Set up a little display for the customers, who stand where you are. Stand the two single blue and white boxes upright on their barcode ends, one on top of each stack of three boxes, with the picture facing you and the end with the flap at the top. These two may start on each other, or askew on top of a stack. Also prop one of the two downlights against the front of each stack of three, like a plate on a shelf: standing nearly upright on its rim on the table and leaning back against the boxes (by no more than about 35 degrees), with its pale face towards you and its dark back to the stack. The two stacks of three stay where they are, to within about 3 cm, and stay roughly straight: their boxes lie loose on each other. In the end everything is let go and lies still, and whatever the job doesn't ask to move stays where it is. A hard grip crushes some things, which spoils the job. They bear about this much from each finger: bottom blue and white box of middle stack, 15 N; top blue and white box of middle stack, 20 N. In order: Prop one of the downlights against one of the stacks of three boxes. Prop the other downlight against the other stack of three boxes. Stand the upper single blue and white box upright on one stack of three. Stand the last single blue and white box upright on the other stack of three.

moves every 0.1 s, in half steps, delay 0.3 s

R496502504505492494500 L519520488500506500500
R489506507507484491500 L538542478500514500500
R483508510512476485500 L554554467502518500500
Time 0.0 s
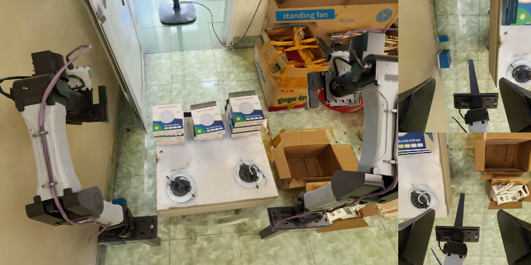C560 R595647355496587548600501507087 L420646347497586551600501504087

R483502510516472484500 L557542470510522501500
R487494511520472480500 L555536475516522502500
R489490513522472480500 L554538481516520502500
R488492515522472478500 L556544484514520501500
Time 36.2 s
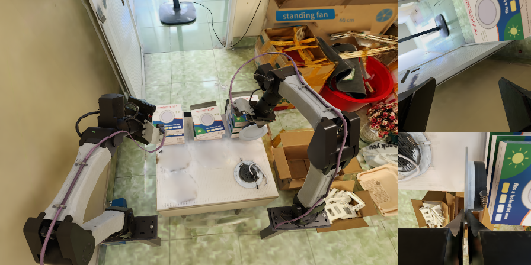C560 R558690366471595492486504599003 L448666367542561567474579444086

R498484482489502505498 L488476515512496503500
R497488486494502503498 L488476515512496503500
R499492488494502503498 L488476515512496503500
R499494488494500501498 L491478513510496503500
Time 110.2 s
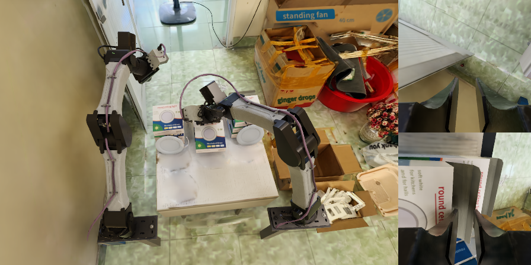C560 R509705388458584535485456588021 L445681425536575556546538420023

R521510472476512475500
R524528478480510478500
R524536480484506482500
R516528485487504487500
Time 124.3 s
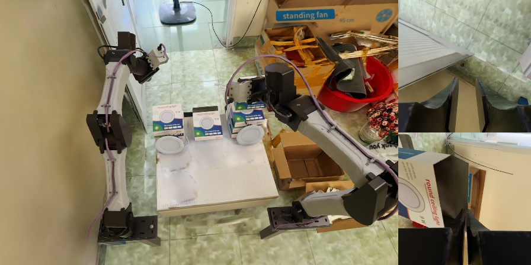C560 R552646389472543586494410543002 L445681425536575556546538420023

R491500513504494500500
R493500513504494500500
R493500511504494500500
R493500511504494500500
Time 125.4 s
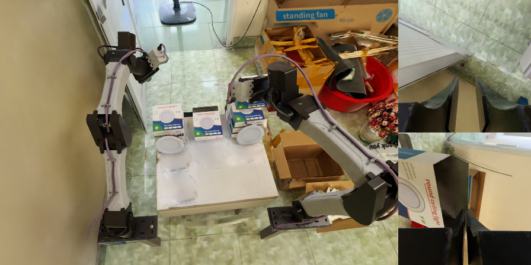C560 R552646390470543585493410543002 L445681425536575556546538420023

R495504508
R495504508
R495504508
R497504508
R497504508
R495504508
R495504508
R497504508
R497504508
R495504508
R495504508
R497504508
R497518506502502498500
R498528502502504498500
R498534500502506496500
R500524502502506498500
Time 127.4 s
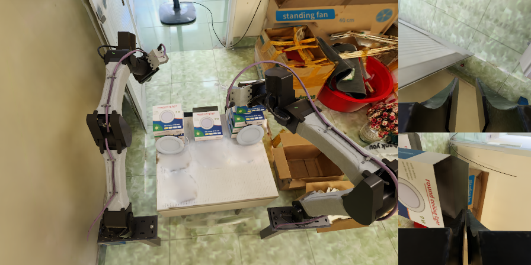C560 R552652389471545584492411545002 L445681425536575556546538420023

R498502502506504501500
R500508502506504501500
R500504502
R500504502
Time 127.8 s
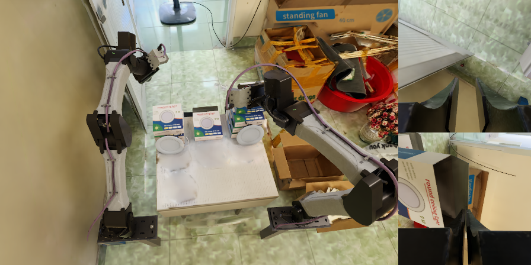C560 R552654389471544585492410544002 L445681425536575556546538420023

hold
hold
hold
hold
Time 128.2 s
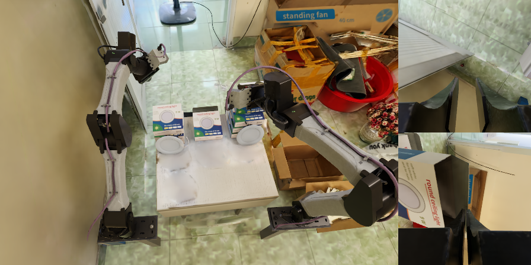C560 R552655390471542586493410542002 L445681425536575556546538420023

hold
hold
hold
hold
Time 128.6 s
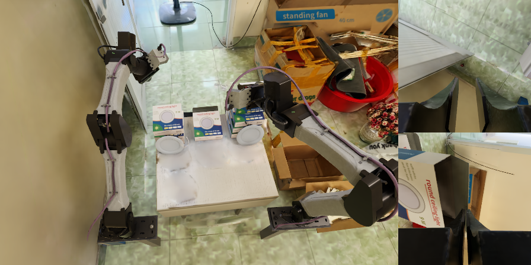C560 R552655390472542586493409542002 L445681425536575556546538420023

hold
R500502500500500500528 L527506489498506500500
R500502500500500500528 L556512480496514502500
R500500498500500500517 L581514472496520502500
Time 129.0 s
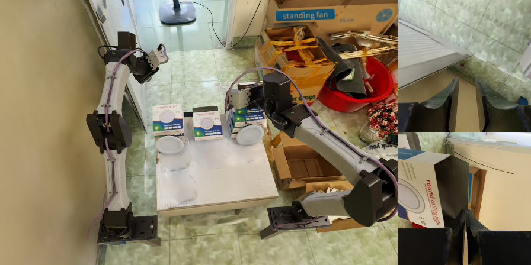C560 R552655390472541587493409541002 L445681425536575556546538420023

L572500485502518500500
L572494485502518500500
L570492487504520500500
L578498480502522500500
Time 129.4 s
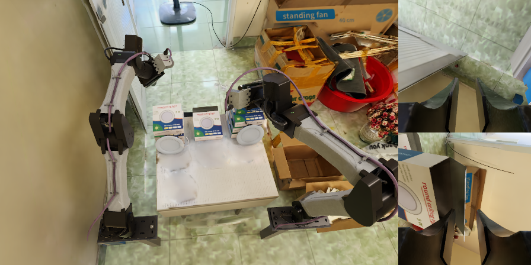C560 R552655390473542587493409541029 L450684421538578550543534416023

L562498484502518500500
R504492484 L570502479500520500500
R509486469 L575504475498522500500
R513480455 L583510470496524500500
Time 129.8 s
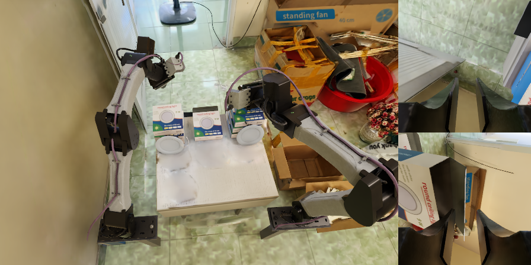C560 R552655390473542587493409541029 L463686418542579545533533412023

R514488463 L567510475496520500500
R513498453500500498500 L569516475494520499500
R512510441502502498500 L571524475492520501500
R511510427506502499500 L579530474492520501500
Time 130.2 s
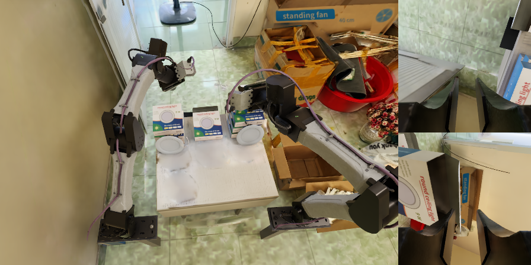C560 R553651386471538588494408538029 L474686415545579541524533409023

R520488424512504499500 L585552474488520501500
R528474426514508501500 L581580472482518502500
R531474433512512501500 L566588479482514502500
R542476438504516498500 L556594486482510502500
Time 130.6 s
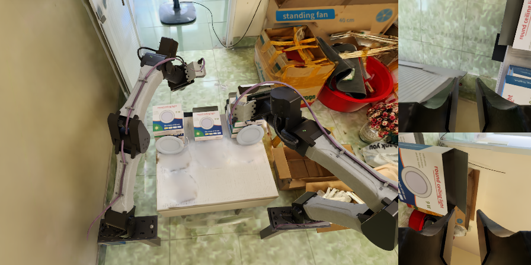C560 R553651377470536588493407535029 L482683413548578539518535408023

R554486441496522496500 L553592489484506500500
R555496453491522493500 L547586495486504501500
R561512492490524495500 L555592497486502499500
R564518527492524495500 L558594502488500497500
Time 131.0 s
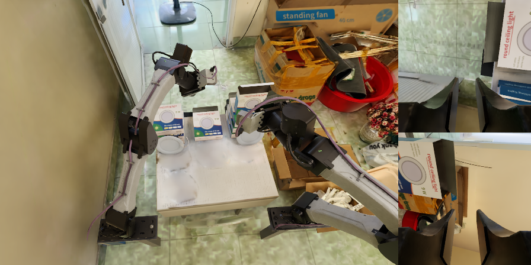C560 R557643364471524593497403524029 L494691409550581531509530405023

R553516535494520497500 L550580507492500497500
R536522540494512497500 L538560506494500497500
R514522542494504499500 L523540510
R510524543496502498500 L515528512
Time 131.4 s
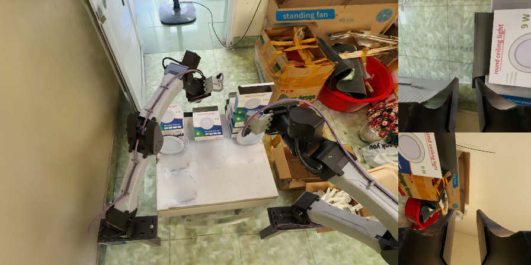C560 R566642361483526595499403526029 L500700407550583525507525403023

R504522541496500498500 L513528511
R501518534 L511534507
R501510528500498500500 L511534507
R501508526 L512538505
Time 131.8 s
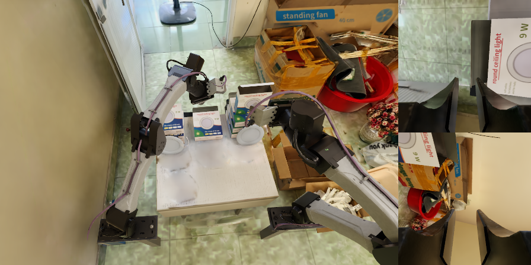C560 R571645367490528596500404528029 L502702407550583525507525403023

R499512526 L512538505
R501514526498498498500 L512538505
R499516526 L512538505
R498514520 L509538507
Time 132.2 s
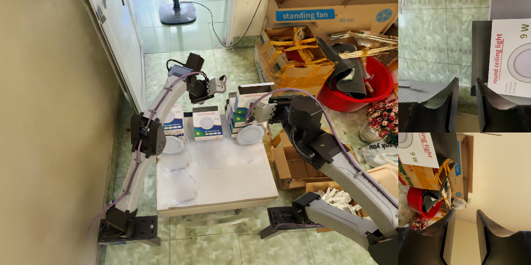C560 R573646370492527596501404528029 L502702407550583525507525403023

R496512516 L510534505
R495508512 L508524503
R495508512 L508508503
R495510510 L508500503
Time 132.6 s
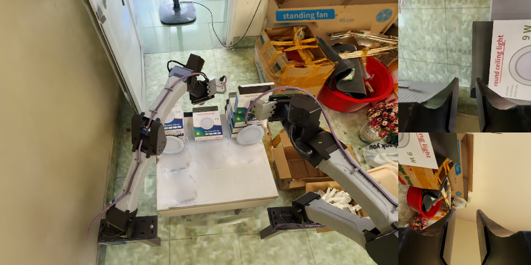C560 R574647372493527596501404527029 L502703408550583525507525403023

R495510510 L508502503
R497510510 L508502503
R495510510 L508502503
R495510510 L508502501
R497510510 L508502501
R497510510 L508502501
R495510510 L508502501
R495510510 L508502501
R497510510 L508502501
R495510510 L508502501
R495510510 L508502501
R497510510 L508502501
R497510510 L506504501
R495510510 L506506499
R495510510 L506506499
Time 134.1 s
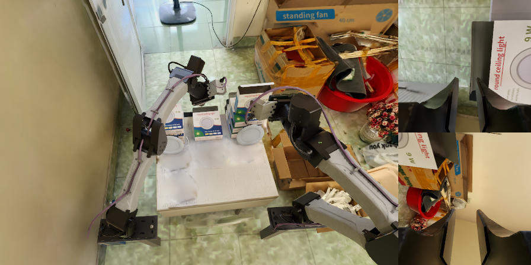C560 R573647372492527596501404527029 L503706408550583524508524403023

R497510510 L506506499
R497510510 L506506499
R495510510 L506506499
R495510510 L506506499
R497510510 L506506499
R497510510 L506506499
R497510510 L514522499
R495510510 L520534498502502498500
R495510510 L521540496
R497510510 L515542493
R497508508 L512508505506500497500
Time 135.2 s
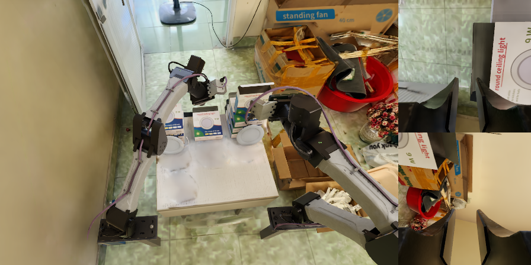C560 R573647372492527596501404527029 L504706409551583525508525403023

R497508508 L507498511508500497500
R497508506 L502500504
R497508506 L500494504
R495508506 L500498504
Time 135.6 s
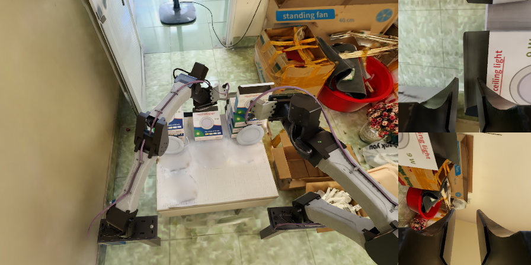C560 R573647373492527596500404527029 L506715408550583523507523403023

R497508506 L498504502
R497508506 L496508500
R497508506 L496506500
R497508506 L494502497
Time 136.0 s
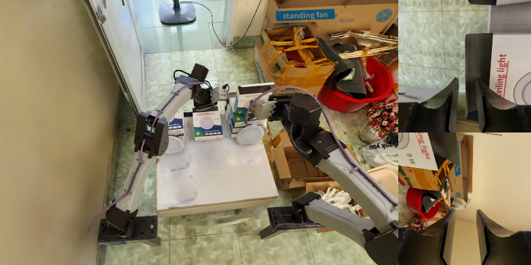C560 R573647373492527596500404527029 L506716409551582524507524403023

R497508506 L496498498
R497506506 L496500498
R498504504 L494498495
L494498495
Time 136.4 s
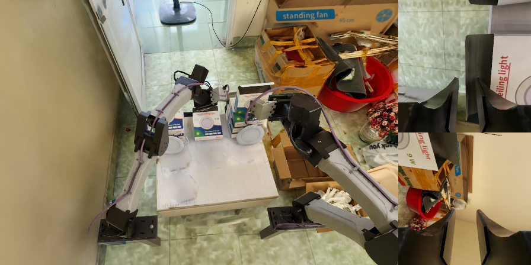C560 R573648373492527596500404528029 L507717409551582525507525403023

L494498495
L494498495
L494498495
L494498495
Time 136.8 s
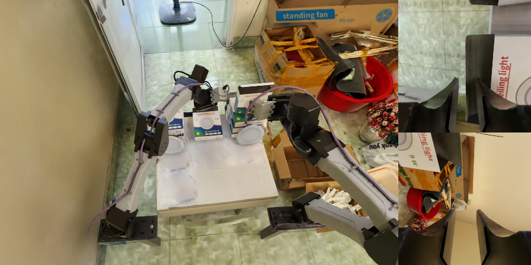C560 R573648373491528595500404528029 L507717409551582525507525403023

L494498495
L494498495
L494498495
L494498495
L494498495
L494494497
L498488500
L498484502
L498484502
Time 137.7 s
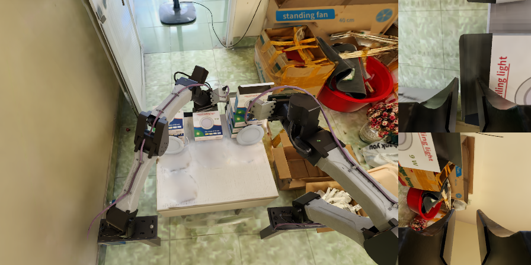C560 R573649373491528595499404528029 L506718408551583524507524403023

L498484502
L498484502
L498484502
L498484502
L498484502
L498484502
L498486502504500500482
L498486502502500500482
L498484502504500500492
L498484502
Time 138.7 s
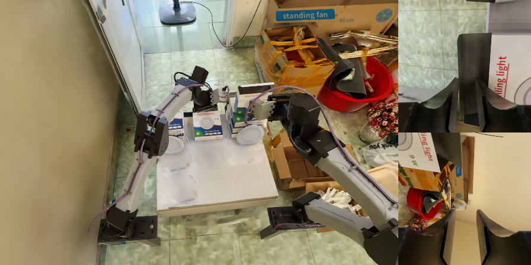C560 R573649373491528595499404528029 L506719408551583524507524403023

L498484502
L498482502
L498482502
L498482502
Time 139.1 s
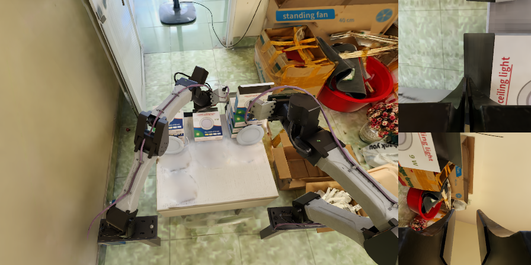C560 R573649373491528595499404528029 L506719408551583524507524403002

L498482502
L498484502
L498484502
L498484502
L498484502
L498484502
L498484502
L498488502
L498492502
L500494502
L500496504
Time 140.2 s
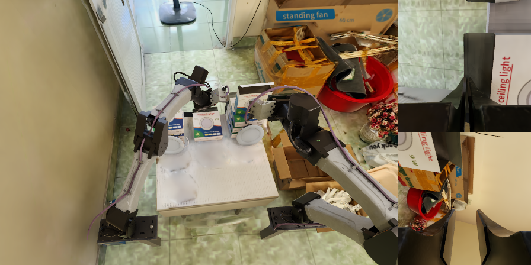C560 R573649373491528595499404528029 L506718408551583524507524403002

L500496504
L500494504
L500494504
L500494504
L500494504
L500494504
L500494504
L500494504
L500494504
L500494504
L500496502
L500494502
L500494502
L500496502
L500498500500500500513
L500500500500500500513
L500500500500500500508
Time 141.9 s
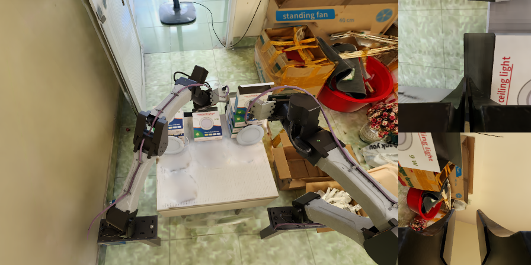C560 R573649373491528595499404528029 L506717408550583524507524403002

hold
hold
hold
hold
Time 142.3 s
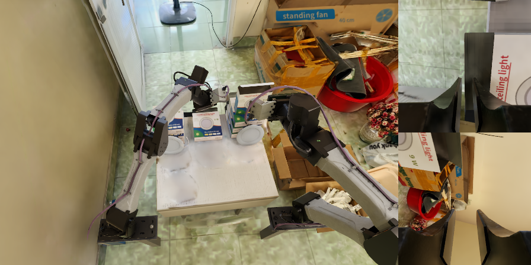C560 R573649373491528595499404528029 L506717408550583525507524403014

hold
L500506500
L500512500
L500516502
L500516502
L500516500
L500518500
L498518498
L498518498
L498518498
L500514500
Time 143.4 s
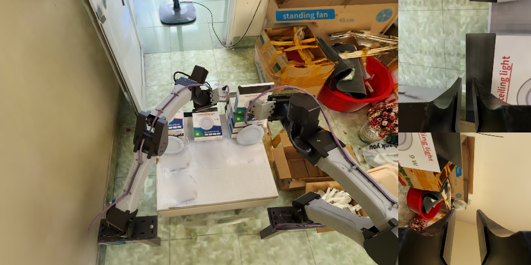C560 R573649373491528595499404528029 L506717409551583525507525403014

L500512500
L500512500
L500512500
L500512500
L500512500
L500512500
L500512500
L498512498
L498514498
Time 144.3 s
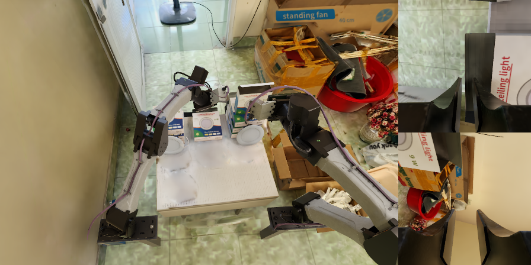C560 R573649373491528595499404528029 L506718408551583525507525403014

L498514496
L498510498
L498510498
L498510498
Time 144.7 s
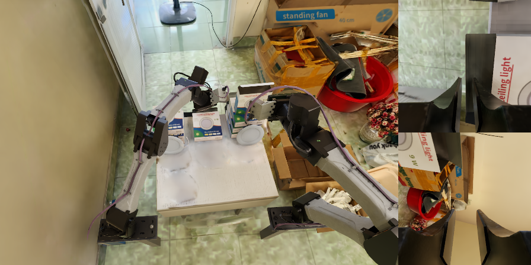C560 R573649373491528595499404528029 L506718409551582525507525404014

L498510498
L498510496
L498510496
L498510498
L498508498
L498506498
L498506498
L500506500
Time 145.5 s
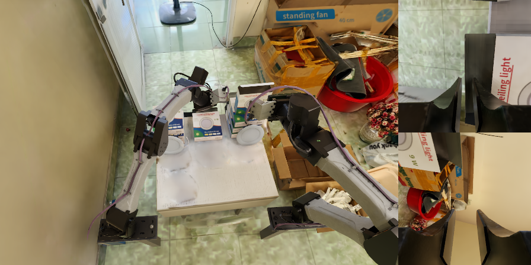C560 R573649373491528595499404528029 L506719409551583525507525403014

L500506500
L500506500
L500506500
L500506500
L500506500
L500506500
L500506500
L500506500
L500506500
L500506500
L500506500
L500506500
L500506500
L500508498
L500508498
L498510498
L498510498
L498510498
L498510498
L498510498
L500508498
L498510498
L498510498
L498512496
L498510496
L498510496
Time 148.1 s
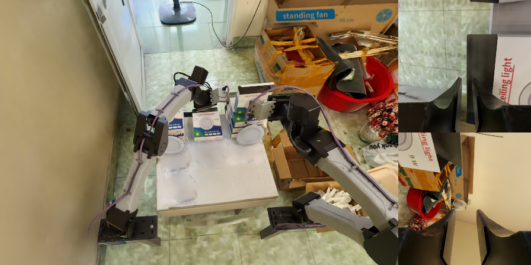C560 R573648373491528595499404528029 L506718409551582526507526404014

L496508498502500500500
L494504497506500501500
L494508497
L496494502506500499500
L498488500
L496488500
L496486498
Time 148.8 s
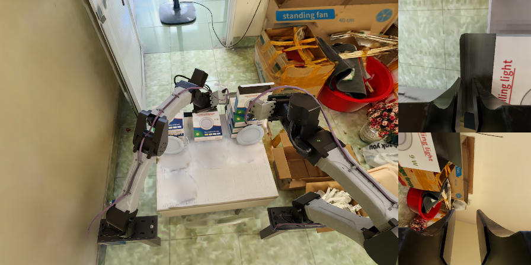C560 R573648373491528595499404528029 L506721409551582526507526404014

L496486498
L496486498
L496486498
L496486498
L496486498
L496488498
L496488498
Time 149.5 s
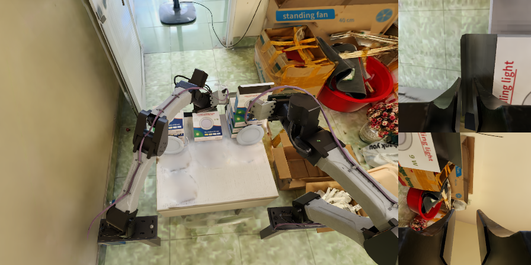C560 R573648373491528595499404528029 L506721409551582526507527404014

L498488500
L500488502
L500488502
L500488502
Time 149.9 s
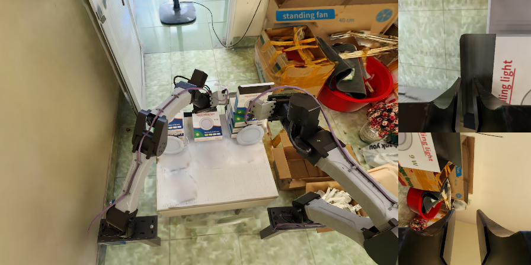C560 R573648373491528595499404528029 L506721408551582527507527404014

L500488502
L500488502
L500488502
L500488502
L500488502
L500488502
L500490502
L500492502
L500494502
L500494500
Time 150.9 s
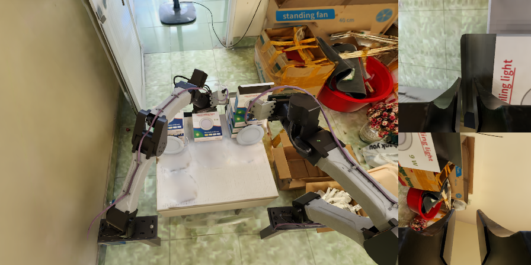C560 R573648373491528595499404528029 L506721408551582527507527404014

L500494500
L500498502
L500504502
L500508502
L500512502
L500516502
L500518504
L501514506
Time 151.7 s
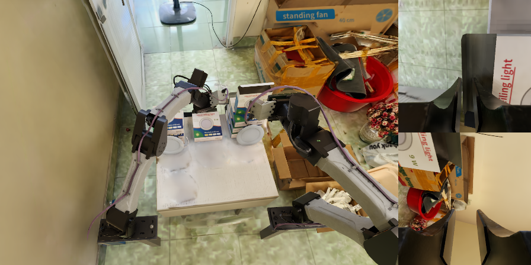C560 R573648373491528595499404528029 L506720408551582527507527404014

L500512504
L500512502
L500512502
L500512502
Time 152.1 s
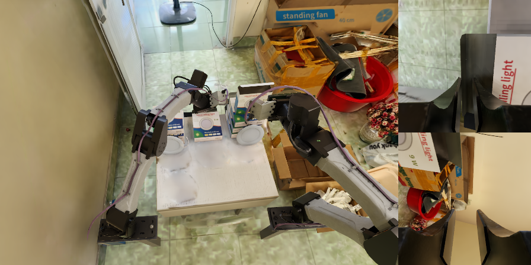C560 R573648373491528595499404528029 L506721408551582527507528404014

L500512502
L500512502
L500512502
L500512502
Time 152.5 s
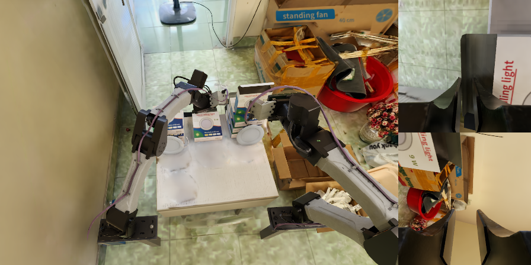C560 R573648373491528595499404528029 L506721409551581527507528404014

L500512502
L502512502
L502512500
L500512500
L500512502
L500512502
L500510500
L500510500
L500510500
L500510500
L500512500
L500510500
L500510500
L500510500
L500510500
L500510500
L500504500500500500491
L500498500500500500491
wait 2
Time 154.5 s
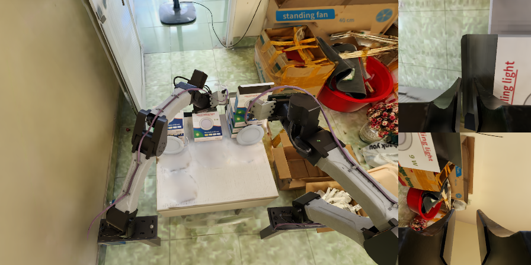C560 R573648373491528595499404528029 L506721409551581528507528404014

hold
hold
hold
hold
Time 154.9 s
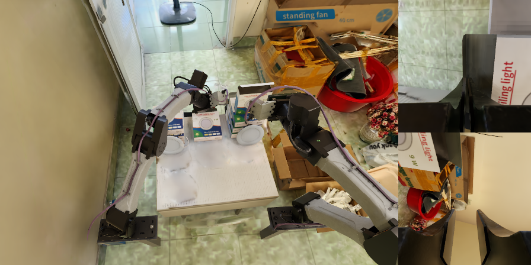C560 R573648373491528595499404528029 L506721409551581528507528404003

R530500499500510500500 L500484498508500501500
R559500498500520500500 L501472494514500501500
R583500496500526502500 L501458492524500502500
R589500493500528502500 L509442495536502502500
R590502489498528502500 L516432498548502501500
R586506489498528502500 L520428502556502500500
R586508489496528500500 L519424508562502498500
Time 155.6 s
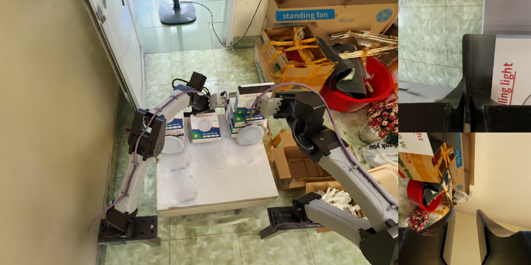C560 R582648374501528596503404528029 L503720406549582531507531405003

R586510489496528502500 L519422512564502498500
R586510489496528502500 L515416508566500499500
R583510490496528502500 L516408502567498497500
R553508493496518502500 L515404493565498497500
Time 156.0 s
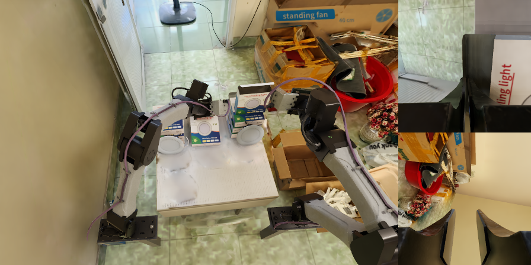C560 R597647374517527595507404526029 L504714401548575546504550414003

R524508498498508502500 L515404487561498498500
R502504500 L514406481555498497500
L511406475551496497500
L509410469545496496500
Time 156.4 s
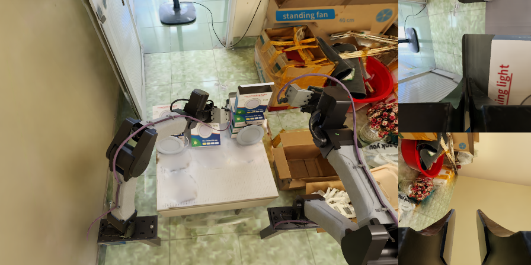C560 R610648372530528591511404526029 L505706396548562563502571429003

L508416463541496496500
L506424458535494495500
L505432454531494495500
L505440450527494495500
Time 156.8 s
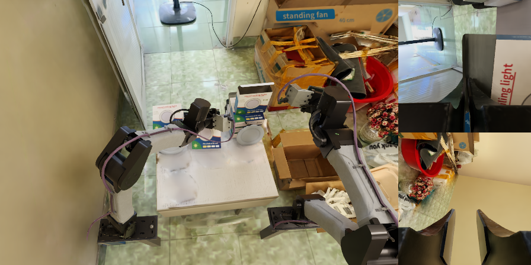C560 R610648372531528591511404526029 L506696389548549573500583444003

L505448448524494496500
L505456446521494496500
L505464446517492496500
L503466452513492495500
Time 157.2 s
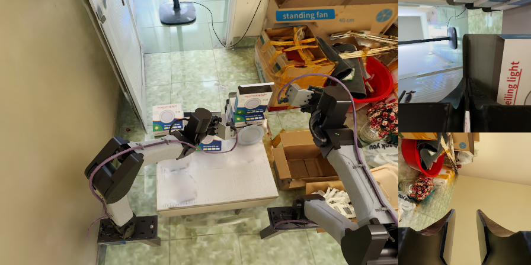C560 R610648372531528591511404526029 L507689380547540578500589454003

L502466458509492495500
L499452472505494494500
L494440481503492494500
L488424495502492496500
